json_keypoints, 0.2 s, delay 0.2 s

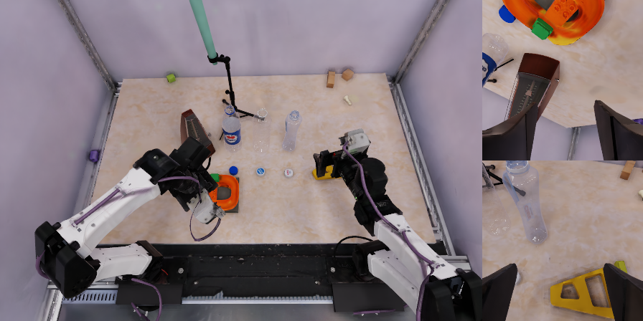R 308 -227 170, 94 27 -19, 27 -96 0, 87. L 224 181 172, 26 -13 -96, -58 77 -26, 57. Camera -170 12 966, 49 3 -87, 0 -100 -3
{"right": {"points": [195.0, -259.0, 193.1, 293.7, -175.3, 169.7, 322.9, -278.6, 170.1]}, "left": {"points": [193.2, 196.6, 286.7, 201.6, 211.2, 161.7, 246.4, 151.2, 181.8]}}

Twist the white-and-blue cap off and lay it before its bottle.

{"right": {"points": [195.0, -259.0, 193.3, 293.7, -175.3, 169.8, 322.9, -278.6, 170.2]}, "left": {"points": [194.0, 197.4, 287.9, 202.3, 212.6, 162.9, 248.2, 152.5, 183.1]}}
